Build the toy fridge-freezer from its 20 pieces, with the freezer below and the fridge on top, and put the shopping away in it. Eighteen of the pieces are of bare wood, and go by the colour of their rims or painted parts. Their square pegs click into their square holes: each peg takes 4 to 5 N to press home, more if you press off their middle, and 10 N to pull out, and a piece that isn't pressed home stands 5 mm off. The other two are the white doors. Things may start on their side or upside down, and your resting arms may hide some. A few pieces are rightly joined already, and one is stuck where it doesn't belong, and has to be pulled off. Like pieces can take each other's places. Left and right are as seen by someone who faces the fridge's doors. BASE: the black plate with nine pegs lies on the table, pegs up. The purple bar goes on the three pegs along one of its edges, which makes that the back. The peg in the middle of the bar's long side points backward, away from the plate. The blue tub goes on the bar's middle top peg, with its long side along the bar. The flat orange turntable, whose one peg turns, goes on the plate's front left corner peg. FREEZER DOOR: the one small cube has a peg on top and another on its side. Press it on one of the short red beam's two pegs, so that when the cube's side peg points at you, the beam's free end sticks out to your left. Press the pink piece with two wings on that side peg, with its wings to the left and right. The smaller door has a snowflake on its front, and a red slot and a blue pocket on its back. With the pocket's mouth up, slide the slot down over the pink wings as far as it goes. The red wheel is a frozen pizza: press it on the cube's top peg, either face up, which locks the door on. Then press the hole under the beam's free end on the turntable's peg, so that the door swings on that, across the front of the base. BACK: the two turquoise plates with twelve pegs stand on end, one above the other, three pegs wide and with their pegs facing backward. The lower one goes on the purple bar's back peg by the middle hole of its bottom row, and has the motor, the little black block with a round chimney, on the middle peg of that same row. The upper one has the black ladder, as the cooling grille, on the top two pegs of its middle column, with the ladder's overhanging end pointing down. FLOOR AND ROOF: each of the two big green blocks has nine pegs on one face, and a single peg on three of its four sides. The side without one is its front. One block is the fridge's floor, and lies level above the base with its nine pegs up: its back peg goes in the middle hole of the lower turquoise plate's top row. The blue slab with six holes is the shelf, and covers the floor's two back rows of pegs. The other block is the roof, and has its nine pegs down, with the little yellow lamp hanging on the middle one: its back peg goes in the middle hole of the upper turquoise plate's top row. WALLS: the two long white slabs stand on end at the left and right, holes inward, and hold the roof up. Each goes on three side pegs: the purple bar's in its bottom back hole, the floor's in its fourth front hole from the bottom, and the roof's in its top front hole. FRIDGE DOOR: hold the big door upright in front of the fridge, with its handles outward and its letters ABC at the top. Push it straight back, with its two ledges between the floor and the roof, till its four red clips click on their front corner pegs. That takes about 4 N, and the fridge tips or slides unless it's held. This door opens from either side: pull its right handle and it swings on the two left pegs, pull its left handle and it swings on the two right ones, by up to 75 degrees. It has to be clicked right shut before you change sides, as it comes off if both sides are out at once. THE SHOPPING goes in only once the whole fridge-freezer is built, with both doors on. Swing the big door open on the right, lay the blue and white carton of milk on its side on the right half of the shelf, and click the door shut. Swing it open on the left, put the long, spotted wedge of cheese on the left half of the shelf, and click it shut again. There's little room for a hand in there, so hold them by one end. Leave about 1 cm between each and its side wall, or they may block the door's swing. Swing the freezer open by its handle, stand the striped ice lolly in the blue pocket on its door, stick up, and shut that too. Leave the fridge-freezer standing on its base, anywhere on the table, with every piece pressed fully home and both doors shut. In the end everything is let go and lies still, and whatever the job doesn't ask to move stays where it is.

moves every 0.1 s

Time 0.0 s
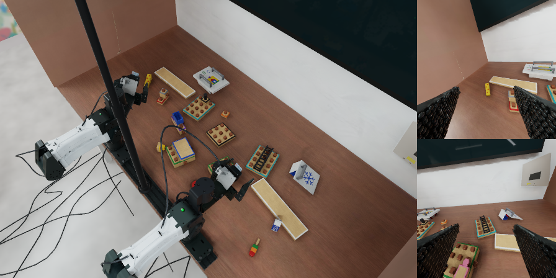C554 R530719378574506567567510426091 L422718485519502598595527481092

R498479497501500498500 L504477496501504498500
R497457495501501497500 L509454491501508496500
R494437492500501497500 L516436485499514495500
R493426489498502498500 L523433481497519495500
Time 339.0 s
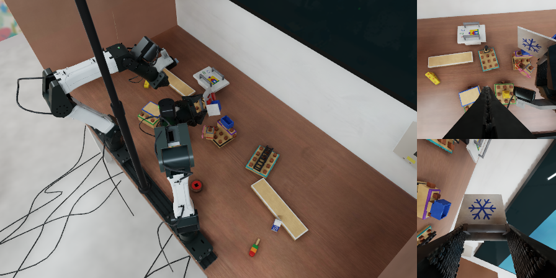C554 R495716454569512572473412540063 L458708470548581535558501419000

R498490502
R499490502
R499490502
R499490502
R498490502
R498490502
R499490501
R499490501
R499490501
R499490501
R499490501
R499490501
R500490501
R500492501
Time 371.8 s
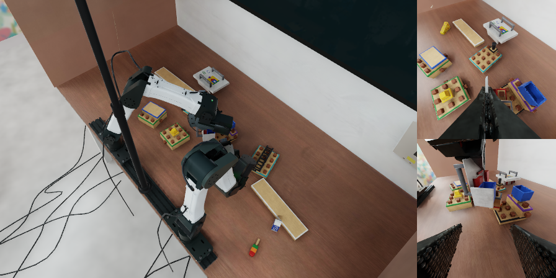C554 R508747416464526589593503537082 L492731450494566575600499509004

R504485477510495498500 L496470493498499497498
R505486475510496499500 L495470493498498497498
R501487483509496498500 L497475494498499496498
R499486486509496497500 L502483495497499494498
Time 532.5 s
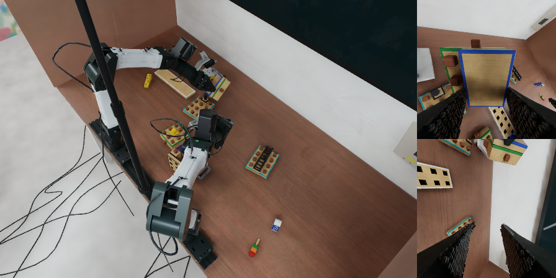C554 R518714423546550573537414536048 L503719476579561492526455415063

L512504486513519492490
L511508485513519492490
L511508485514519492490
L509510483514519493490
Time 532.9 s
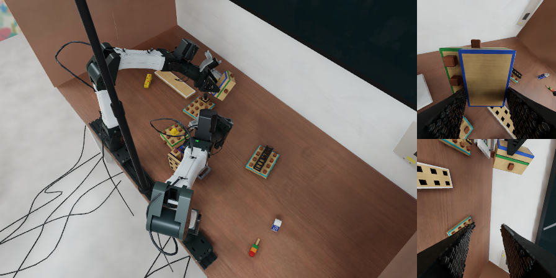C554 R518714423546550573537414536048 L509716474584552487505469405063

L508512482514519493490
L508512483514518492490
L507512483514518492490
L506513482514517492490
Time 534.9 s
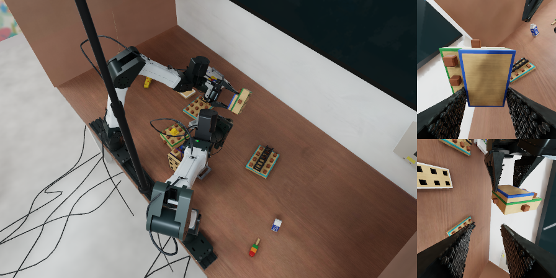C554 R518714423546550573537414536048 L525716453585516450455572448063

L496527481514512489490
L495525486509509494490
R500497500 L493527489506506497490
R500495501501500500500 L493525492504504498490
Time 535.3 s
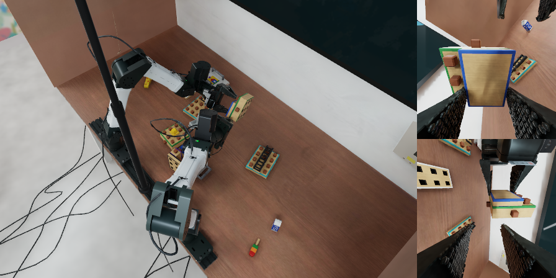C554 R518714423546550573537414536048 L526719449582513444461584462063

R500493501 L494526492503504499490
R500492501502501500500 L495527492502503501490
R501490501503501499500 L494526493501503501490
R501489502503500499500 L494525493501503501490
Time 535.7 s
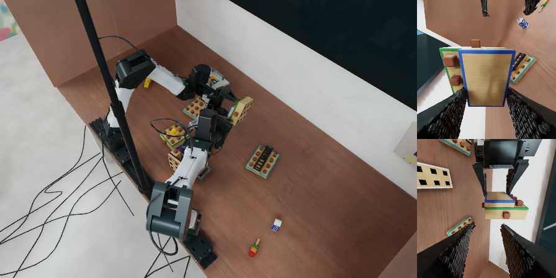C554 R518714423546550573537414536048 L526722448581512442464588468063

R501488502503500499500 L494525493501503502490
R500488502503500499500 L494523494500502503490
R500488502503500499500 L494519495499501503490
R501488502503500499500 L494517497498500504490
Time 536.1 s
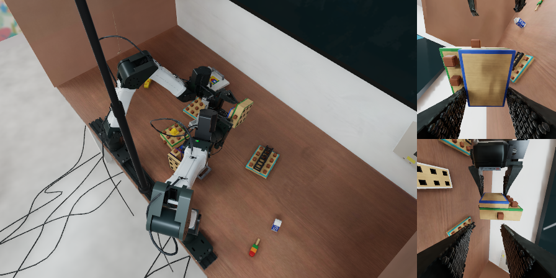C554 R518714423546550573537414536048 L526723447580511441466589471063

R500488502503500499500 L494517497498500505490
R500488502503500499500 L494517497498500505490
R501488502503500499500 L494517497497500505490
R501488502503500499500 L494517497497500506490
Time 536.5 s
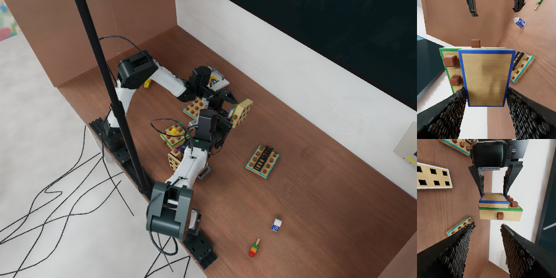C554 R518714423546550573537414536048 L526723447579511440466590471063

R501488502503500499500 L494517497497500506490
R500488502503500499500 L494517498497500505490
R500488502503500499500 L494516498497500505490
R500488502503500499500 L494516498497499506490
R500488502503500499500 L495516498497499506490
R501488501503500499500 L495516498497499506490
R501488502503500499500 L495516498497499506490
R500488502503500499500 L495516498497499505490
R500488502503500499500 L495516498497499505490
R500488502503500499500 L495516498497499506490
R500488502503500499500 L495517498497499506490
R501488501503500499500 L495517498497499506490
R501488501503500499500 L495516498497499506490
R500488502503500499500 L495516498497499506490
R500488502503500499500 L495516498497499506490
R500488502503500499500 L495516498497499505490
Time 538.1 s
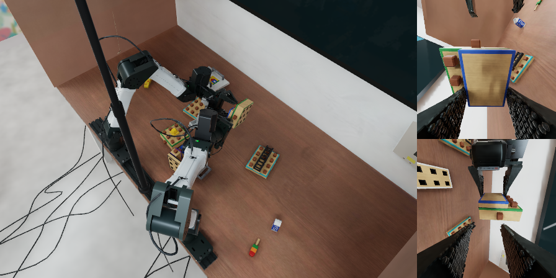C554 R518714423546550573537414536048 L526724447579511440466589471063

R500488502503500499500 L495516498497499505490
R501488501503500499500 L496514499497499505490
R501488501503500499500 L497512499498499504490
R500488502503500499500 L497511499498499504490
R500488502503500499500 L497511499498499504490
R500488502503500499500 L497511500498499504490
R501488501503500499500 L497511500498499504490
R501488501503500499500 L497511499498499504490
R500488502503500499500 L497511499498499504490
R500488502503500499500 L497511500498499504490
R501488501503500499500 L497511500498499504490
R501488501503500499500 L497511500498499504490
R500488502503500499500 L497511500498499504490
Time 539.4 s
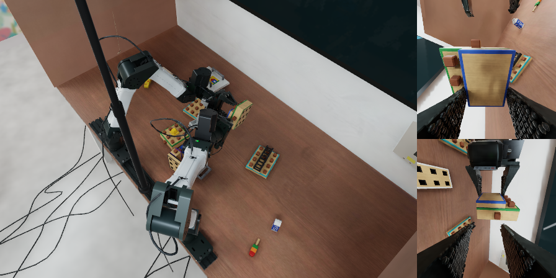C554 R518714423546550573537414536048 L526725446579512440464589471063

R500488502503500499500 L497511500498499504490
R500488502503500499500 L497509500498499503490
R501483502504501499500 L498507500
R501478503506501499500 L499504501
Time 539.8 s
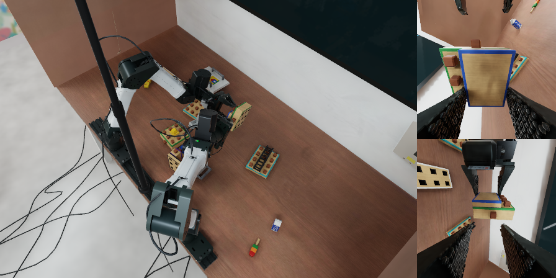C554 R518714423546550573537414536048 L525727446579513440462587470063

R501478503506501499500
R501479503505501499500
R501480503505501499500
R501480503505501499500
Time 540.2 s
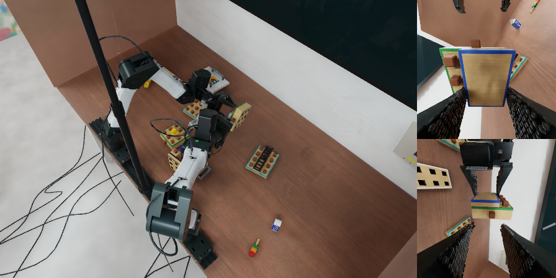C554 R518714423546550574537414535048 L525728446579513440462587470063

R501483503504501499500
R501486502503501499500
R501489502
R501490502
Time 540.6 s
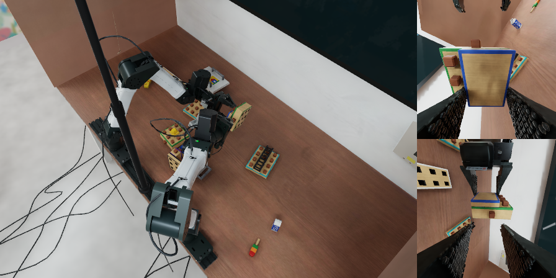C554 R518713423546550574537414535048 L525728446579513440462587469063

R501490502
R500491501
R500491501
R501491501
R501491501
R501492501
R501491501
R501491501
R501492500
R501492500
R501492500
R501492501
R501492500
R502492500
R502492500
R502492500
R502492500
R502492500
R502492500
R501493501
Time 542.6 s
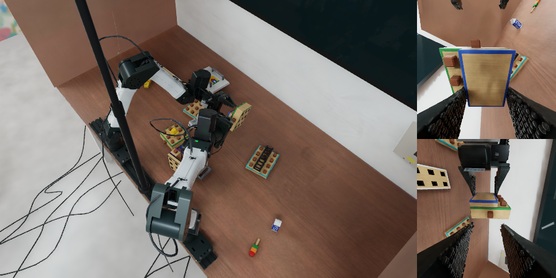C554 R518713423546548574536413534048 L525728446579513440462587469063

R501494501
R501495501
R500495502
R500495502
R500495502
R500495502
R500495502
R500495502
R500495502
R500496501
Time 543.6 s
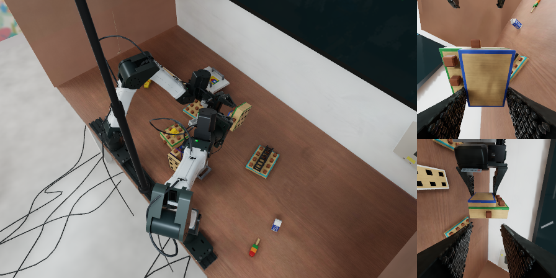C554 R518712423547548574536413533048 L525728446579513440462587469063

R500498500
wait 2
R504504501499499501500
R508508503498500502500
R508510505
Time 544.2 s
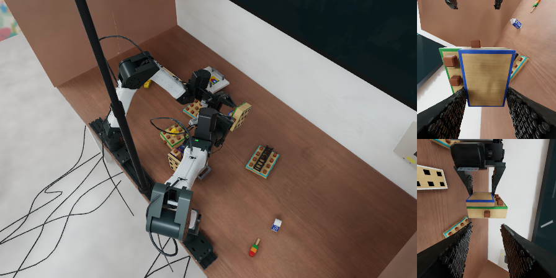C554 R519711423548547574537413532048 L525728446579513440462587469063

R510512505
R508511506
R506510508499497501500
R504508507499497501500
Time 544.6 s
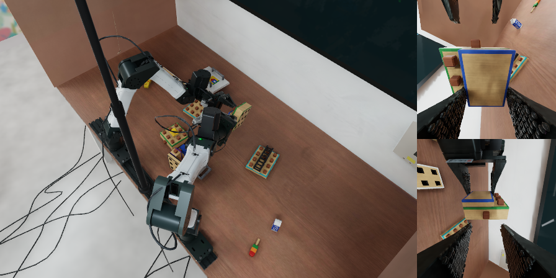C554 R522713425548547574538413531048 L525728446579513440462587469063

R504509506498497500500
R504508507498497500500
R505508508498498500500
R505508508
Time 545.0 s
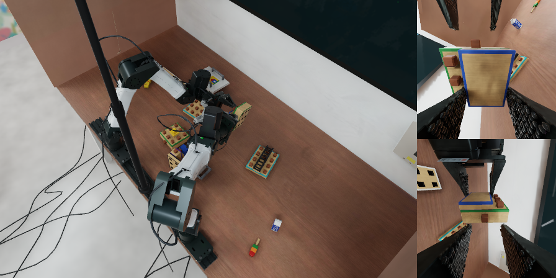C554 R523713427548546575538412530048 L525728446579513440462587469063

R504508505
R503507503498498500500
R502507501498498500500
R502507501498498500500
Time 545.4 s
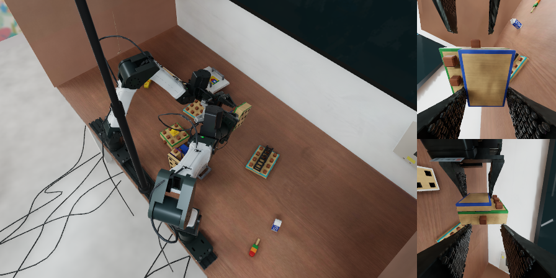C554 R523713428548546575537412529048 L525728446579513440462587469063

R502508501497498500500
R501509500497498500500
R501509500497498500500
R501509500497498500500
R501509500497498500500
R501509500497498500500
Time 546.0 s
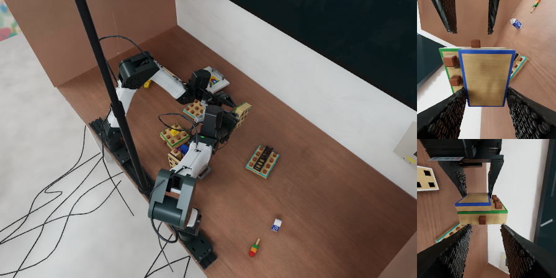C554 R523713428548546575537412530048 L525728446579513440462587469063

R501509500497498501500
R500507500498498501500
R499504500
R499504500
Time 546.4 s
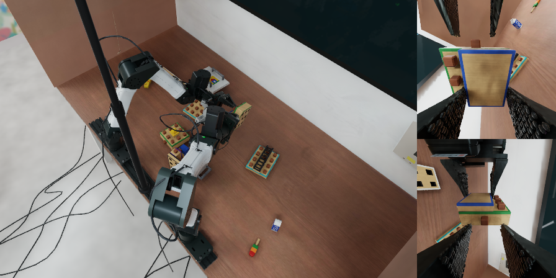C554 R524714429547547575537413531048 L525728446579513440462587469063

R500504499
R500504499
R500504499
R500503499
R500504499
R500503499
R500503499
R500503499
R500503499
R500503499
R500503499
R501505502
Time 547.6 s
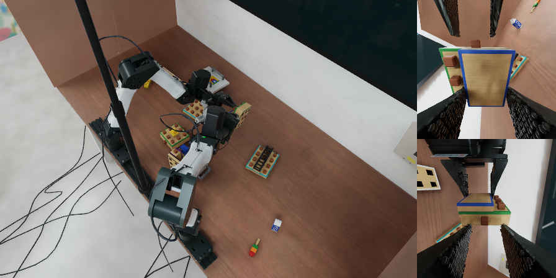C554 R524714429546547575537413532048 L525728446579513440462587469063

R502506504
R503505505
R503503505
R504501506
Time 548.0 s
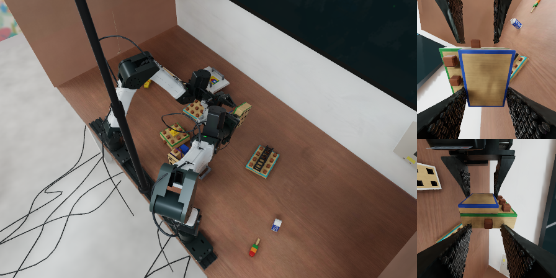C554 R524717430546548575538413533048 L525728446579513440462587469063

R503500506
R502498505
R501496504
R501494503
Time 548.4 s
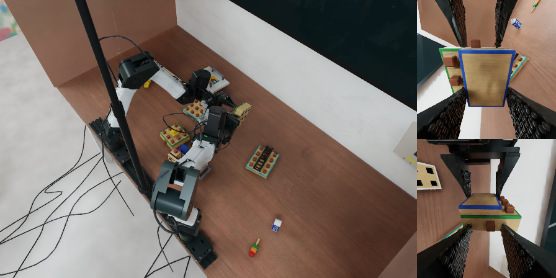C554 R525718431546549574538414533048 L525728446579513440462587469063

R501494503
R501494503
R501494503
R501494503
R501495503
R501496502
hold
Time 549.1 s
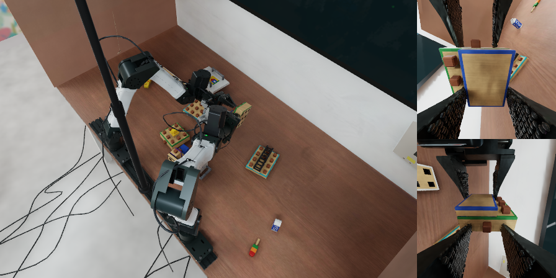C554 R525717431546548575537413532048 L525728446579513440462587469063

R499499501500500499460
R498499501500500499460
R498500501500500499472
R498500501500500500487
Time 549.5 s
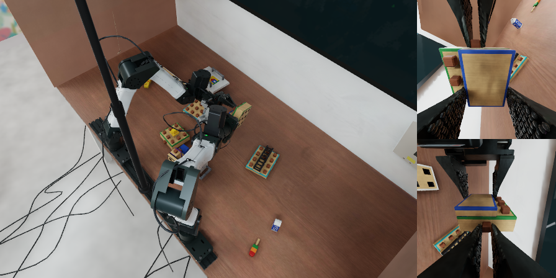C554 R525717431546547575537413532013 L525728446579513441462587469063

R498500501500500500487
R498500501500500500487
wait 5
L500499501500500500514
L500499503
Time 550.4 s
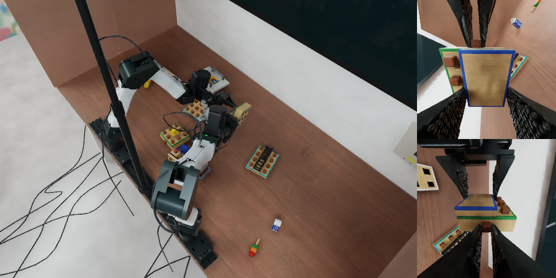C554 R525717431546548575537413532013 L525728446579513440462587469069

L500499503
L501499503500499500491
L502499503500498500491
R499498500 L502500504500498500495
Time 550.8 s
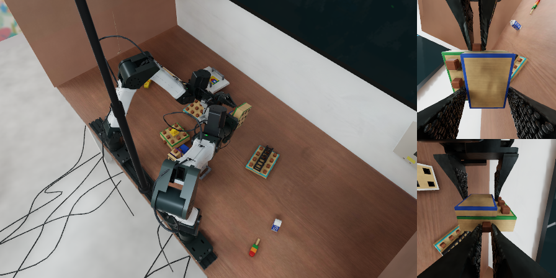C554 R525717431546548575537413533013 L524727446578513439462587469067

R500498499 L502500504
R500498499 L502501504
R500498500 L502501504
R500498500 L502501504
R500498500 L502500504
R500498499 L502501504
R500498499 L502500504
R500498500 L502500504
R500498500 L502500504
L502500504
R500498499 L502500504
R500498500 L502500504
R500498500 L502500504
R500498500 L502500503
R500498500 L502500503
R500498500 L502500503
R500498500 L502500503
L502500503
L501500503
R500498500 L501500502
L501500502
R493493493501503502490 L492495504
R487488487501506505490 L484489506501500499500
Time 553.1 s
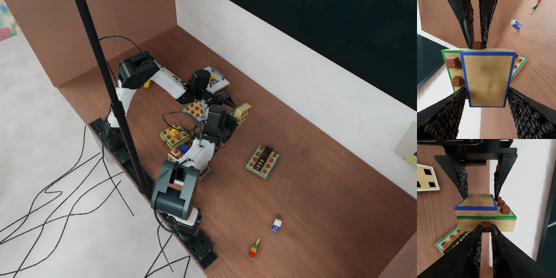C554 R525717431546548574538413532013 L524728446579513440462587469067

R484493487499511509490 L477487507
R487499492499516512490 L472481507502500497500
R491505495498520514490 L467478502501500499500
R493510493497522515490 L462480501498499502500
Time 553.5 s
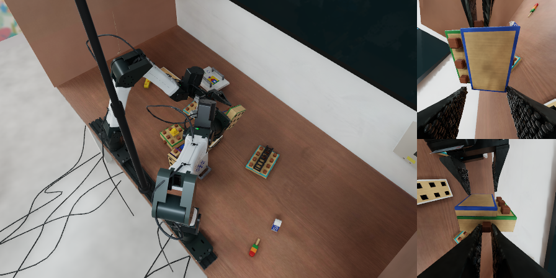C554 R517715428546558567554421531013 L516726450581515443459584464067

R495513493496524515490 L458483497495498506500
R496505497499525513490 L456491491491498511500
R496498499502525513490 L456497488488497513500
R496498499502525513490 L457498489487496513500
